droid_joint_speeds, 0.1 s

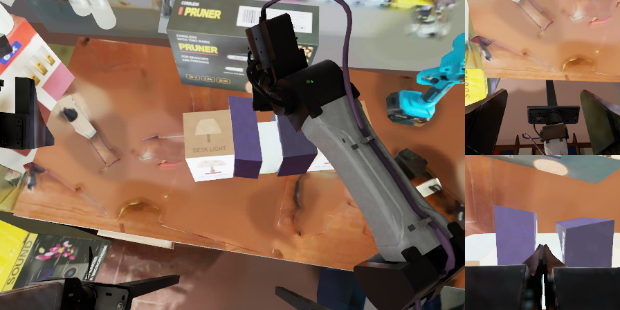R joints 33 121 123 -52 15 16, 458 -51 207, 66 13 -74, 19 -98 0, 0. L joints 11 86 110 -88 6 10, 275 354 296, 44 -2 -90, 0 -100 2, 87. Camera 115 -19 708, 37 4 -93, 11 -99 0

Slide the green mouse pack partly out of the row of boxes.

[-0.06, 0.35, 0.10, 0.17, -0.04, 0.00, 1.00, 0.00, 0.00, 0.00, 0.00, 0.00, 0.00, 0.00]
